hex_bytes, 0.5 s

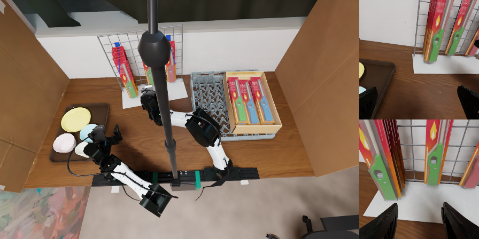R -187 777 611, -30 26 92, 95 0 30, 49. L -372 776 393, -10 13 99, 99 -12 11, 91. Camera 976, -1 87 49, 100 1 0

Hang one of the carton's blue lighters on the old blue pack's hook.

7C2A846CD7B671E81C725800800800800800800000
